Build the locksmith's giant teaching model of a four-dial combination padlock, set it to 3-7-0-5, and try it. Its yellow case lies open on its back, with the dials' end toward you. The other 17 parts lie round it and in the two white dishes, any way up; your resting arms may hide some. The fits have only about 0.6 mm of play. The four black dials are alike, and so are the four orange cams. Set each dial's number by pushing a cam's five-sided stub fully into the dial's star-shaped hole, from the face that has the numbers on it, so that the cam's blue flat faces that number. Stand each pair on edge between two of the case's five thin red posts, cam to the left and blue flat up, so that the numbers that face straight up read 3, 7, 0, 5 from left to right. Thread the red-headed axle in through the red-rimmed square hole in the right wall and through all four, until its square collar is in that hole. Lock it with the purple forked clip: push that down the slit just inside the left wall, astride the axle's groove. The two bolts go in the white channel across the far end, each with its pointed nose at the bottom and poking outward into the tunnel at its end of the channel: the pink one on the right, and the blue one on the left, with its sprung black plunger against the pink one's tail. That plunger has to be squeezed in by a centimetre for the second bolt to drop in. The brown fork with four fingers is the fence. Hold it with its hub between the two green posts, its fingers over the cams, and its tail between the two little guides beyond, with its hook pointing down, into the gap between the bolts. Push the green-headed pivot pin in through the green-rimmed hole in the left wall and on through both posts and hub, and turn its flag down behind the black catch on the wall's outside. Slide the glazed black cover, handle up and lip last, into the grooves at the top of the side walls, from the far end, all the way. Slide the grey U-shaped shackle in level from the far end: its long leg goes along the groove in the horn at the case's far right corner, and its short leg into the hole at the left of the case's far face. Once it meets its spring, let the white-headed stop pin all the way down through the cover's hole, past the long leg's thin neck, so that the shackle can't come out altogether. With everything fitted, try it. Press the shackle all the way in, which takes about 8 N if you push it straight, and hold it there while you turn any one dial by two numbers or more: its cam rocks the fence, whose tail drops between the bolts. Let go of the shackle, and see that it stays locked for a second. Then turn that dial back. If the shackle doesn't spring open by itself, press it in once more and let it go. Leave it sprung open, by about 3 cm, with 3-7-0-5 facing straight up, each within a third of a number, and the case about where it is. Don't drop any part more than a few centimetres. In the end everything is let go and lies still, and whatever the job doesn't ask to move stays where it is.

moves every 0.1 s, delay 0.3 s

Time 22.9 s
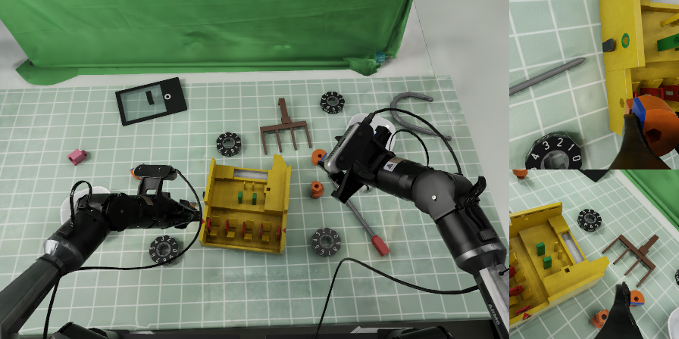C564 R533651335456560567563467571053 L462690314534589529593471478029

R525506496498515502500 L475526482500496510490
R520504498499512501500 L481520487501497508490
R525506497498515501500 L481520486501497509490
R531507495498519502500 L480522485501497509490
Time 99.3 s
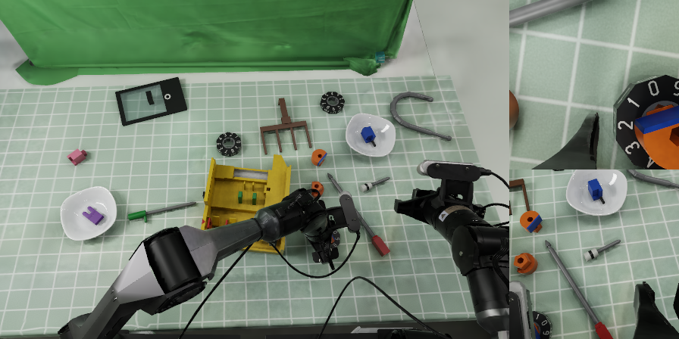C564 R580666322515574566599490489024 L540715312532594507515503401066

L499500500500500500460
L499500500500500500460
hold
hold
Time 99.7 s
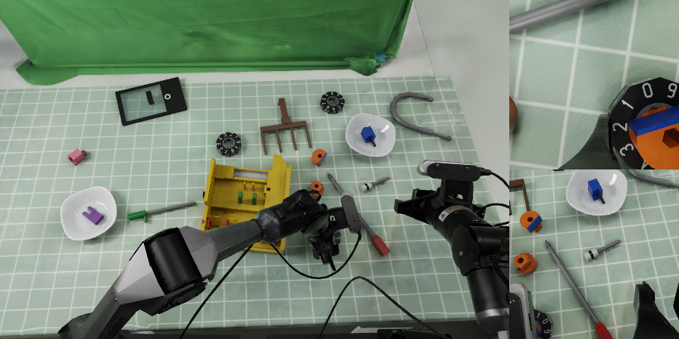C564 R580666322515574566599490489024 L540715312533594508515503401064

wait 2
R487495500499498503506 L498491500
R474489501497495507506 L497482500
R464482501496494510500 L492472502501500497490
R460478501496493512500 L488464504502501495490
R461479501496494512500 L487462506503501493490
R461480500496494512500 L483461509504501491490
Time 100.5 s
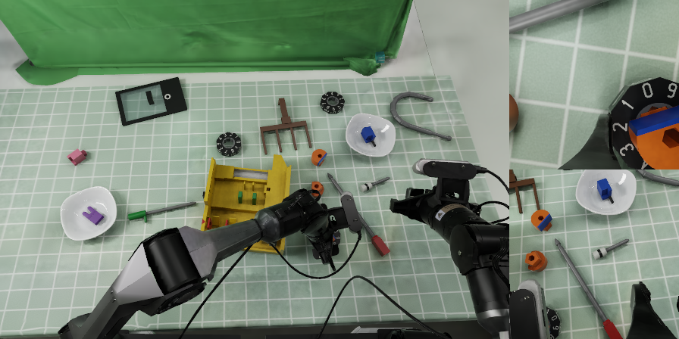C564 R574662323508575565600495494029 L540712311533594508514503401064

R460479500496494512500 L480460510506502489490
R459479500496494512500 L478459511506502487490
R459479501496493513500 L478458511507503486490
R459479501495493513500 L478457511507503486490
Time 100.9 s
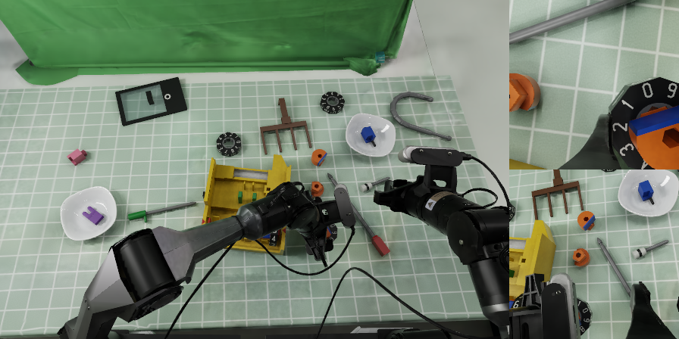C564 R561656323493578562600508501029 L534701312540591510513505401064

R459479501495493512500 L477458511507503486490
R459477500496493512500 L477458511507502486490
R459477500496493512500 L477458511507502486490
R459477499496493512500 L477458510507502486490
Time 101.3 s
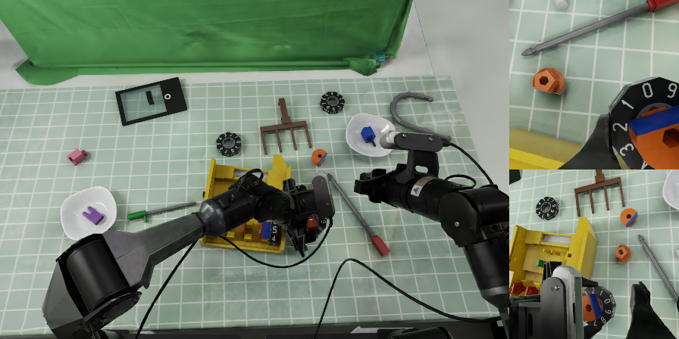C564 R547650324478579557597521508029 L527688315553583513510510401064

R458477499496493512500 L477458509506503486490
R458477499495493513500 L476458508506503486490
R459477500495493513500 L476459507506504486490
R460478499496492512500 L476459505506504486490
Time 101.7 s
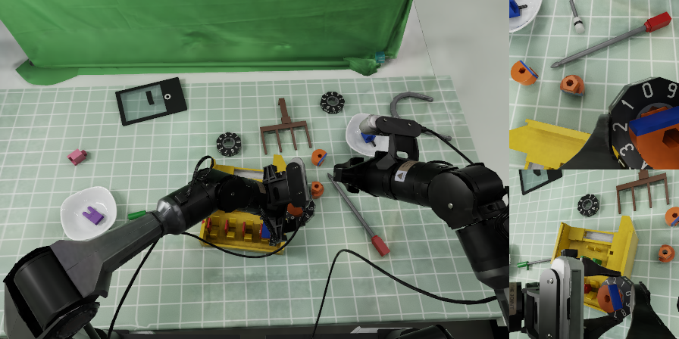C564 R533643325463578551593534514029 L520676318566573517509515402064

R460477499496492512500 L476459504505505486490
R461477499496493512500 L477459504505505487490
R466480499496494510500 L477460503505505487490
R472483498497495509500 L479463501505505488490
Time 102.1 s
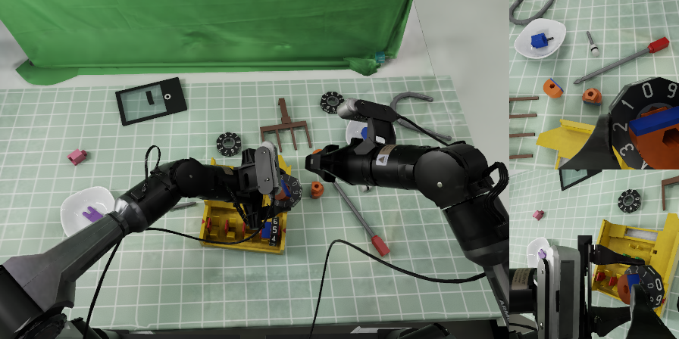C564 R520636326449574544586547519029 L512663322577561520509521403064

R478486498498495507500 L482467500504504489490
R482489498499496506500 L485472499503504490490
R488492498499497504500 L491481498501503493490
R493494499 L493484497501503494490
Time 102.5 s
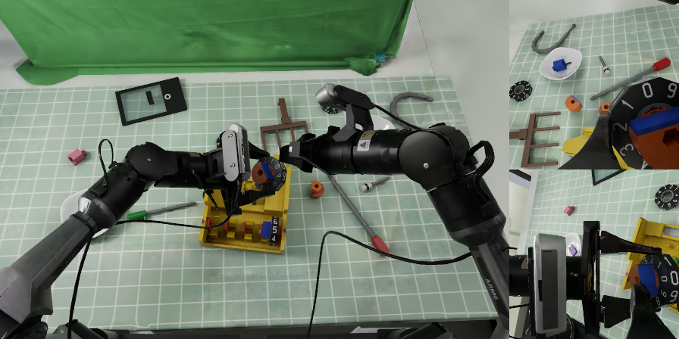C564 R510631326440570539579557522029 L505652325584549522509526404064

R497495499 L493485497501503495490
R498497499 L493484497501503495490
R499497498 L494485497501503495490
R499497498 L495485497501503496490
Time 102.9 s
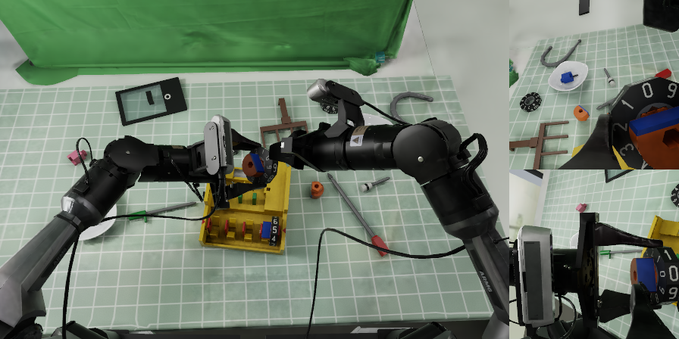C564 R507630326437568537577559523029 L502648326587544521510527404064

R499497499 L496485497501502496490
L496484498502502496490
L496483498502502495490
L498485497502502496490
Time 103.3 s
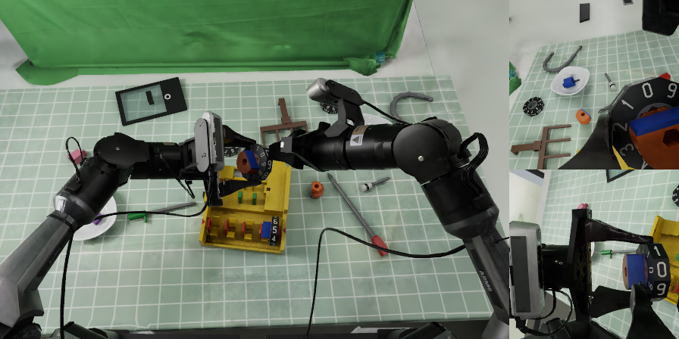C564 R507629326437568536577559523029 L500645326589542521510527404064

L499487497501502497490
L500489497501502498490
L500490497501502498490
L500491497501502498490
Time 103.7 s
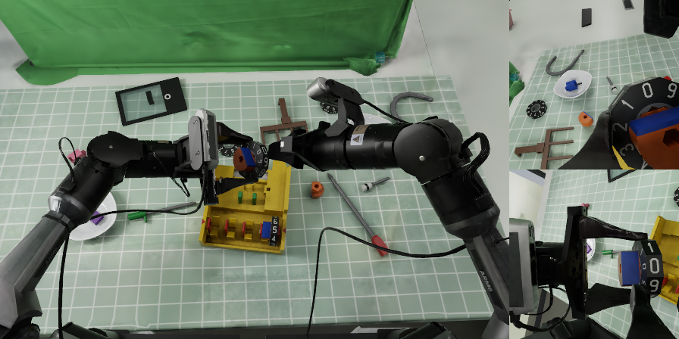C564 R507629326436568536577560523029 L499643327590539521510528405064

L500491497500502498490
L500492497
L501494498
L500497499
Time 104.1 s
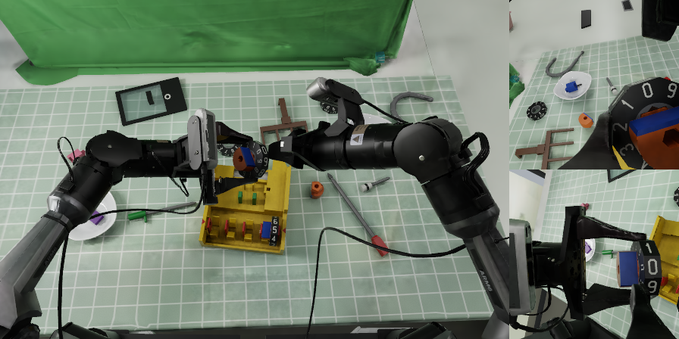C564 R507629326436568536577560523029 L499642326590539520509529405064

hold
hold
hold
R497504502
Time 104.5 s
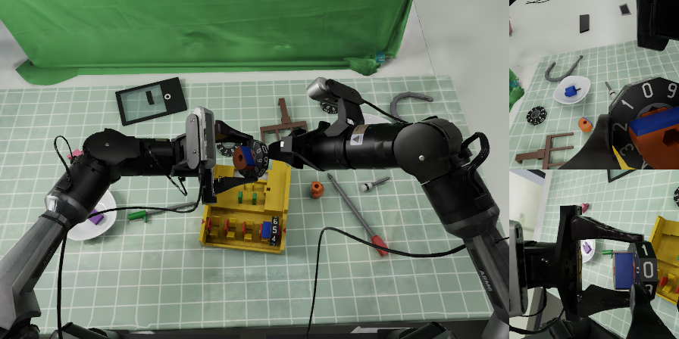C564 R507629326436568536577560523029 L499641326591538519509529405064

R493507504
R490510506
R489512507
R491512507501501500500
R493512507
R495511507
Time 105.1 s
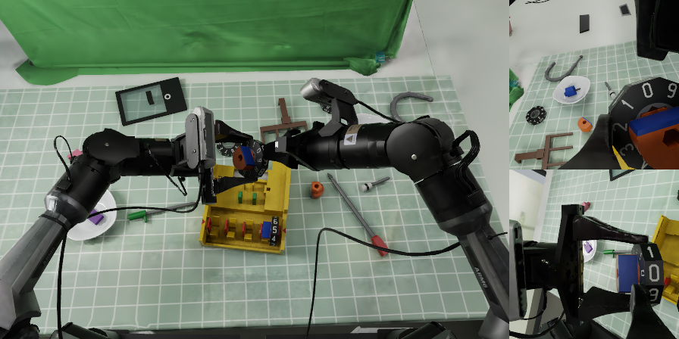C564 R504631326436568536576560524029 L499641326591538519509528405064

R495510506
R496509505
R496509505
R497510505
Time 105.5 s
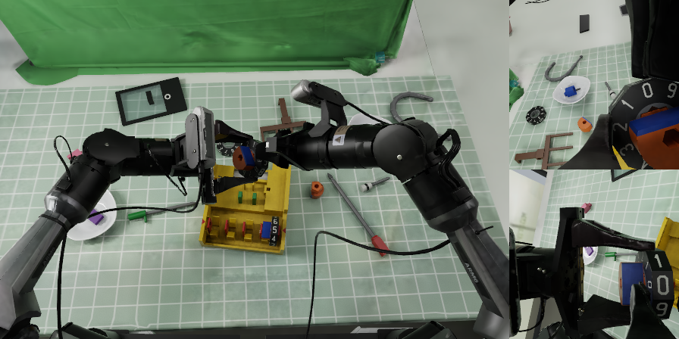C564 R501633328435567536576560524029 L499641326591538519509528405064

R499508504
R500507504
R501505503
R502505503
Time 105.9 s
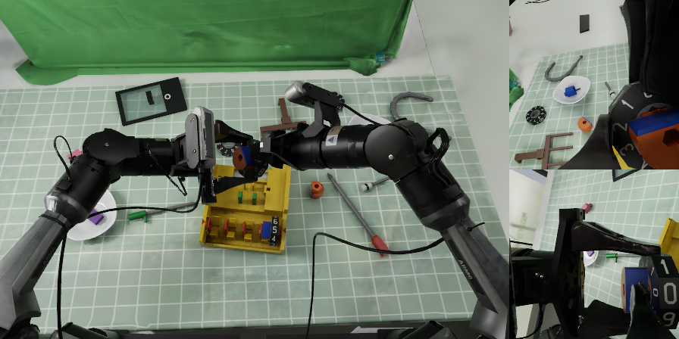C564 R499634328435567536576561524029 L499641326591538519509528405064

R502505503
R502505503
R502504502501501499471
R501502501501501499471
R501501500501500499484
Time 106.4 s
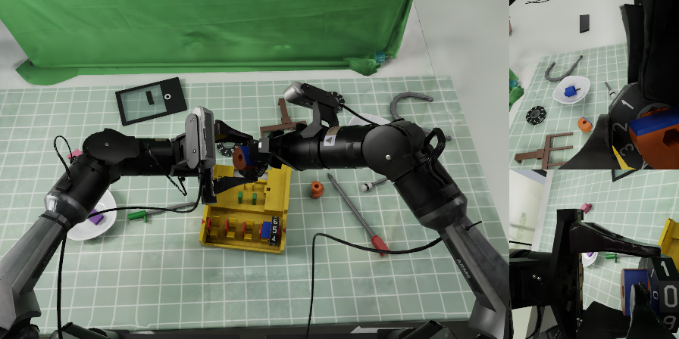C564 R499635329435567536576560524029 L499641326591538519509528405064

R500500500500500500485
R500500499500500500485
hold
hold
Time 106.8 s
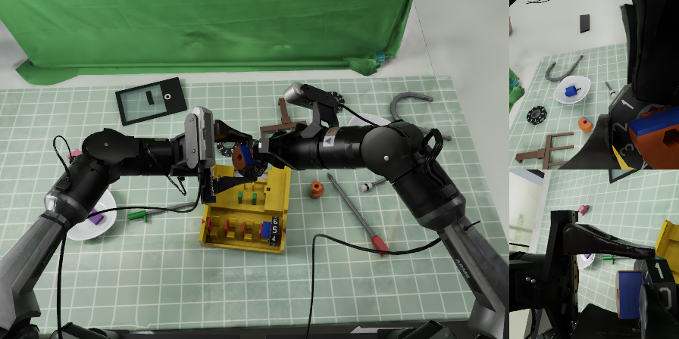C564 R500636329436567537577560524016 L499641326591538520509529405064

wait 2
L500500500500500500514
L500500500500500500513
L500500501500500500512
R500497500 L500501501
R500495501
R500496500
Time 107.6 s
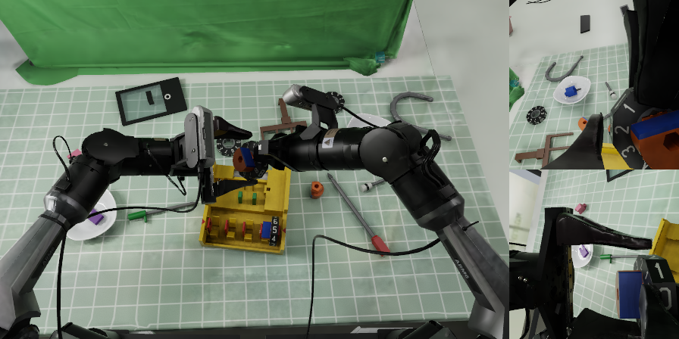C564 R500637329437569536578559524016 L499641326591537520509528404076

R499496500 L495500499
R499496500 L490499498
R499496500 L484497496
R499496500 L482496495
R499497500 L483498494
L487501494
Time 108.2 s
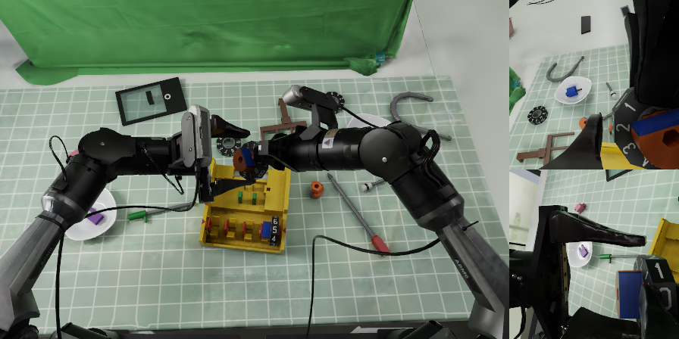C564 R500637329437568537577559524016 L497639326591536520510529405076

L489502495
L490503495
L490504496
L490503496
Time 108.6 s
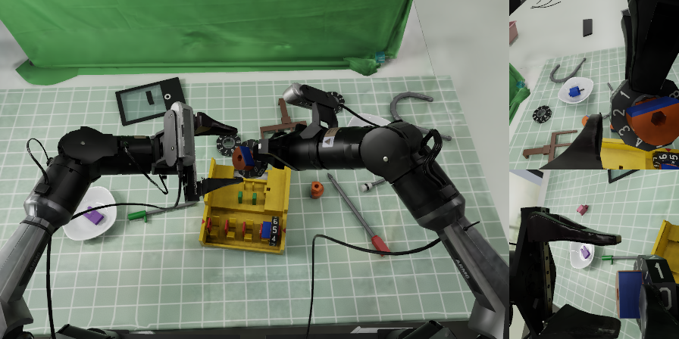C564 R500636329436568537577559524016 L492636325591535520510529405076

L490503496
L491503496
L494504497
L496505497
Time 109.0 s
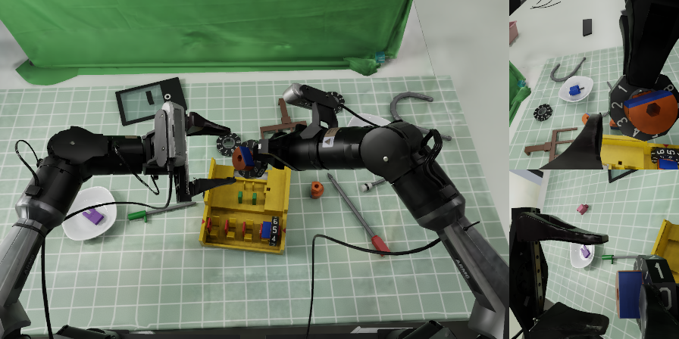C564 R500636329436568537577559524016 L490635325591536520510529405076

L498505498
L498505498
L498506498
L498506498
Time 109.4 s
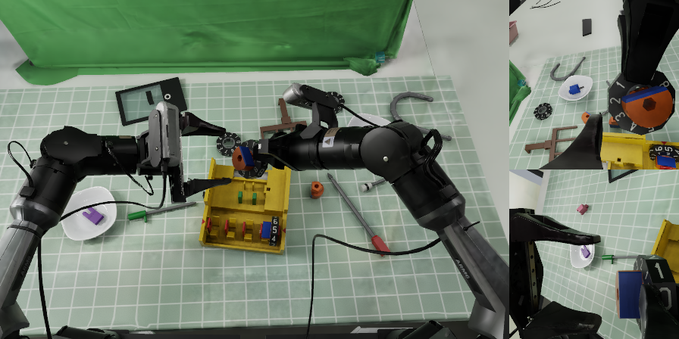C564 R500636329436568537577559524016 L488635324591536520509529405076

L499505498
L499504499
L499502500
hold
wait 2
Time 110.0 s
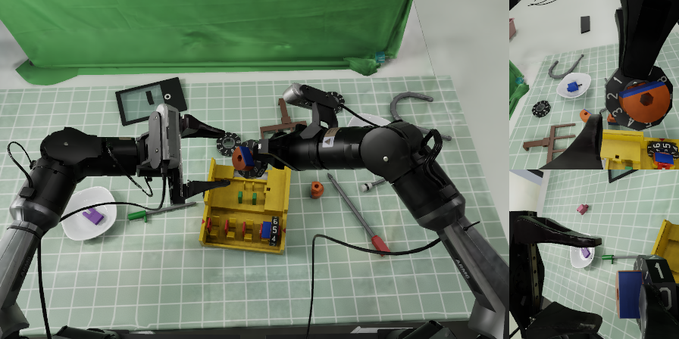C564 R500636329436568537577559524016 L488636324591537520509529405076

R500511497500502496490 L493504501498495501500
R499522495501505492490 L486508502497490501500
R500535493501508487490 L478511503494484501500
R502542493502510484490 L473513505493480501500
R503531496503508488490 L478510505495483501500
R503531497504509487490 L477510505495483501500
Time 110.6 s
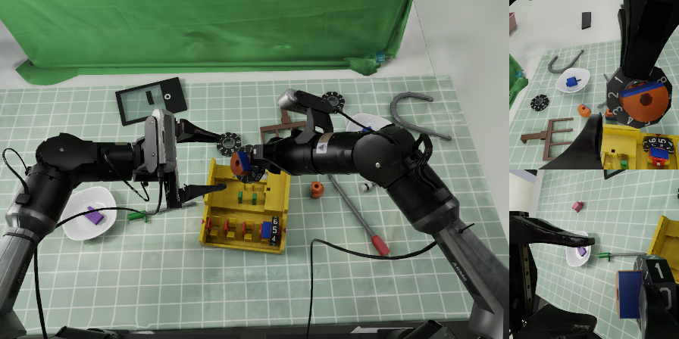C564 R498642327442572537581554521016 L484639322589539524515526404076

R502533497504509486490 L475510505494482501500
R503530498504508487490 L478509505495484501500
R503535498503509486490 L476510505494483501500
R502541497503509484490 L474511505494481501500
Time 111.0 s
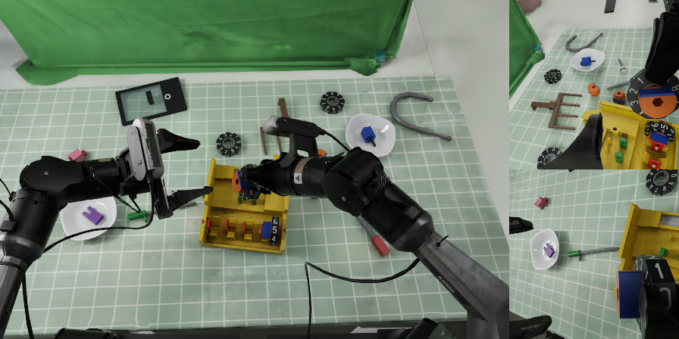C564 R498652324456579542589542515016 L477642322584542536530521407076

R502536497502508486490 L477510504495483501500
R503538496502508485490 L475510504494482501500
R504541495502508484490 L473511505494481501500
R505536496502507485490 L476510505495484501500
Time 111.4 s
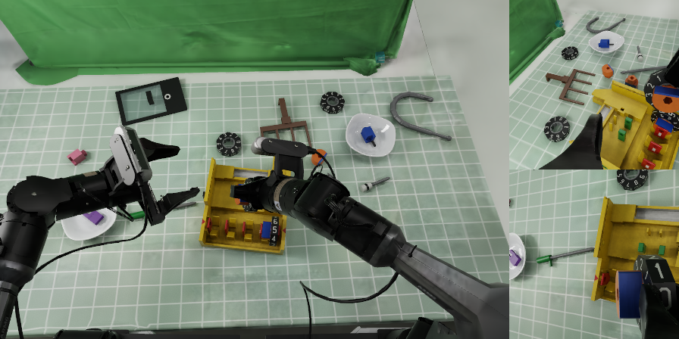C564 R498664322474584547596527505016 L468646322574546548547515413076

R505538495502508484490 L475510505495483501500
R506540494502509482490 L472511504494481501500
R507534496502508485490 L476509504495483500500
R507531496502507486490 L473510504495481501500
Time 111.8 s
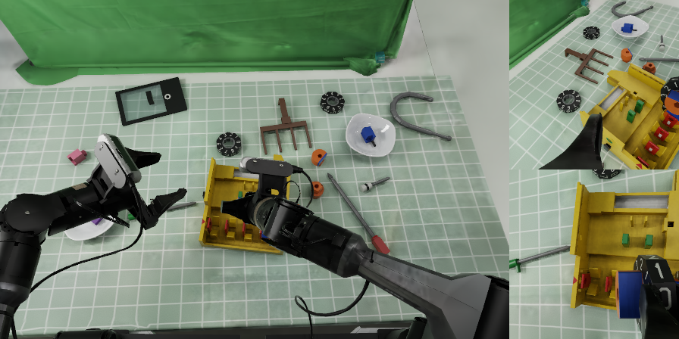C564 R498675320490586549599513498016 L461650322565551557561510421076

R506529497503506486490 L469511504494479501500
R506521499503504489490 L464513504493476501500
R506510501502502493490 L462514504493475501500
R504501503502500496490 L461515504493475502500
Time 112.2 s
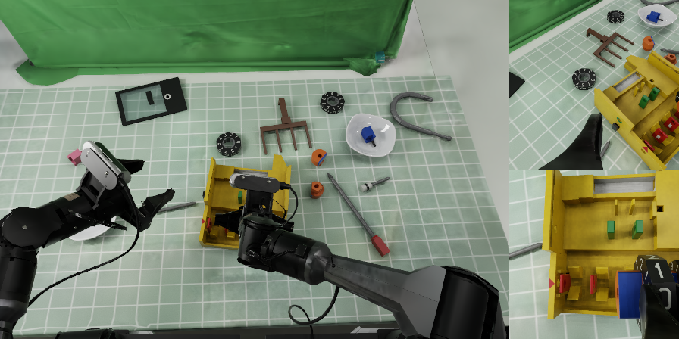C564 R499686318506586550599499489016 L452654321552556564575505434076

R505499504502500497490 L461514503493475502500
R505499504502500497490 L461514503493475502500
R505500503502500497490 L462513503493475502500
R504500503502500497490 L461513503494475502500
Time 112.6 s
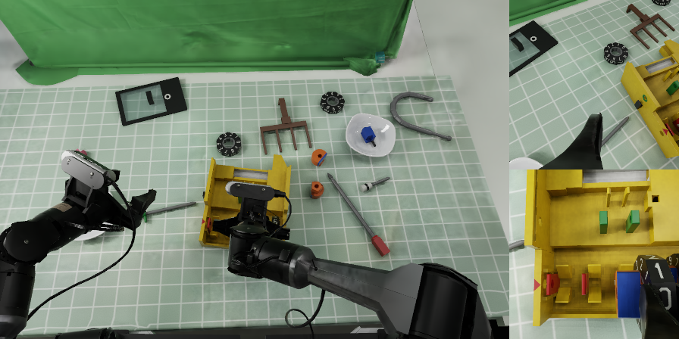C564 R499688317510586550599496487016 L441660321534564569589502455076

R503501502 L463512503494476502500
R502501500 L474507504497483501500
L478506504498485501500
L480506504498487501500
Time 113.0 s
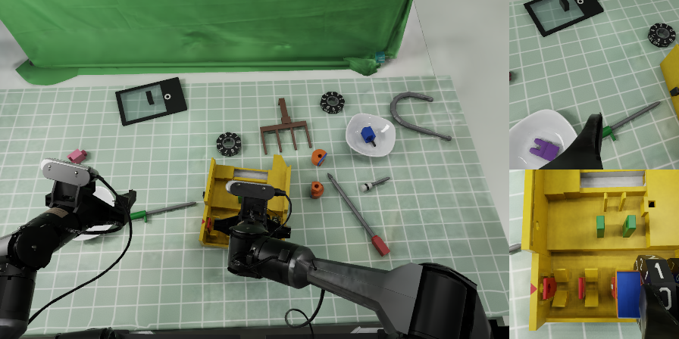C564 R500688317512585551599493487016 L430664320516571568597501477076

L481506504498488501500
L483504505498490501500
L489503505499493501500
L490503505499494501500
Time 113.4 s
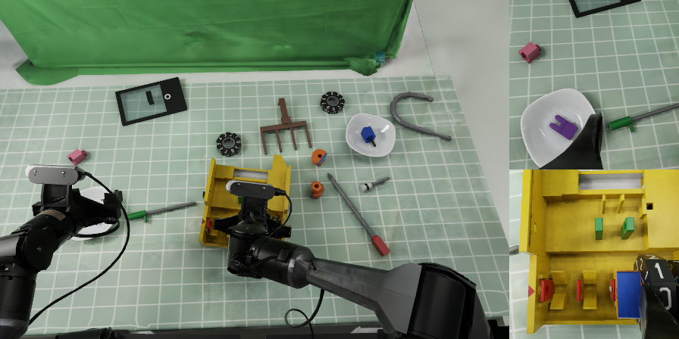C564 R500688318513585552599493487016 L422667318502574567600501495076

L491502505499494501500
L490503505499494501500
L490503505499494501500
L491503504499495501500
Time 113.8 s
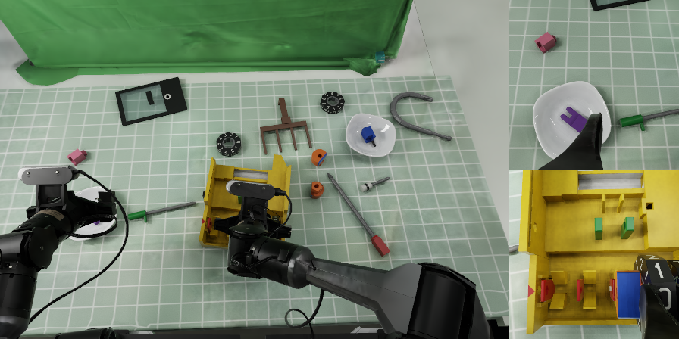C564 R500688318513585552599493487016 L419668318497576565600502503076

L493502504499496501500
L496501504
L498500504
L499500505
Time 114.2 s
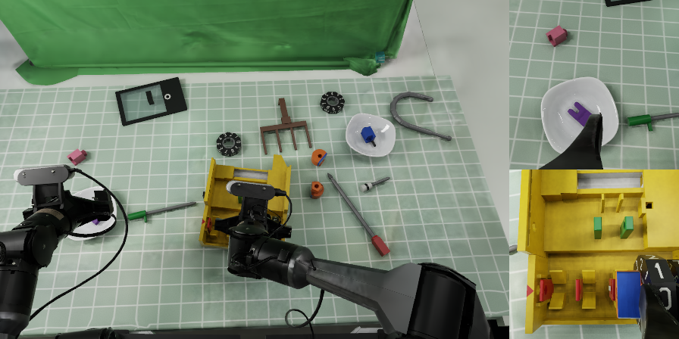C564 R500688318513585551599493487016 L417669318493577563600502508076

L500500505
L500499505
L500498504
L500497504
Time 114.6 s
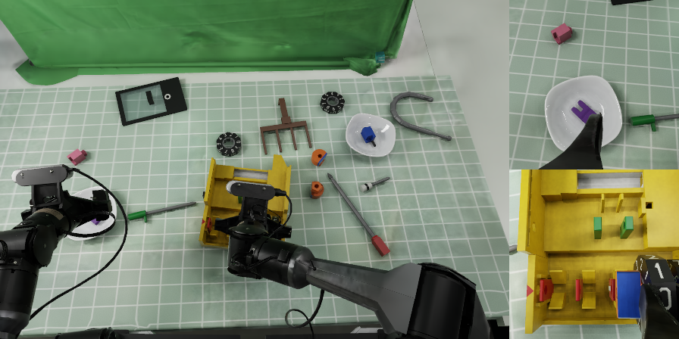C564 R500688318513585551599493487016 L416670318492578562599503510076

L500496504
L500497503
L500498502
hold
